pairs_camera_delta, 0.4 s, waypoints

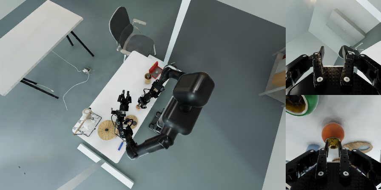R -43 122 1252, -52 50 69, 47 84 -26, 25. L -142 -29 972, 10 -99 10, 62 14 77, 48. Camera 1297, 0 -30 -95

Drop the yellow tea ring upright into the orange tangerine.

R: position x=+0 y=-1 z=+0 rotation rx=-0.1 ry=+0.1 rz=+0.1 grip=+13 | L: position x=+0 y=+0 z=+0 rotation rx=+0.0 ry=-0.1 rz=+0.1 grip=+1
